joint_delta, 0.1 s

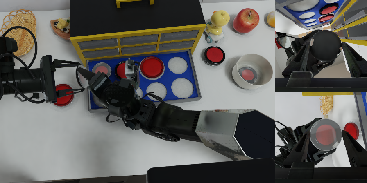R joints 64 126 -81 -31 -18 92, 306 170 141, 67 70 -26, -17 -20 -96, 61. L joints 0 98 -63 27 -59 -101, 309 190 139, 22 -86 -46, 96 10 27, 61. Camera 74 50 656, 34 -2 -94, -7 -100 0

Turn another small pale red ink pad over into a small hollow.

R500500500500500500485 L500500500500500500488
